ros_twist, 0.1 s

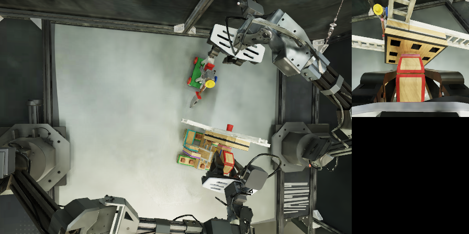R 305 -72 148, -1 0 -100, 30 95 0, 38. L 10 -82 160, 68 -18 -71, -27 -96 -2, 31. Camera 144 198 711, -3 -24 -97, 1 -97 24

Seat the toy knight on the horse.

right_twist: {linear: {x: 0.000, y: 0.000, z: 0.000}, angular: {x: 0.00, y: 0.00, z: 0.00}}
right_gripper: {position: 0.039}
left_twist: {linear: {x: -0.004, y: -0.040, z: -0.002}, angular: {x: 0.00, y: 0.01, z: -0.05}}
left_gripper: {position: 0.000}
